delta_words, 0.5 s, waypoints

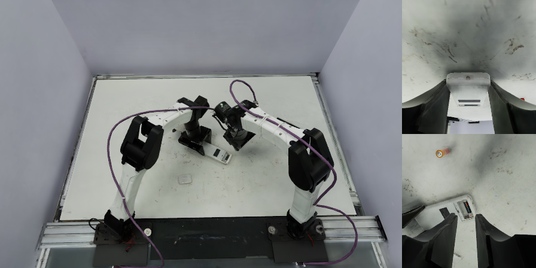R 121 857 478, 24 93 27, 65 6 -75, 24. L 1 936 509, 13 99 -7, 49 0 87, 54. Camera 950, -1 85 52, 100 2 0

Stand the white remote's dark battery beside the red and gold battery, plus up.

R left 29 up 3 near 28 tipaway 23 ccw 17 tipright 29 open 1 L right 3 down 1 away 2 ccw 1 close 18
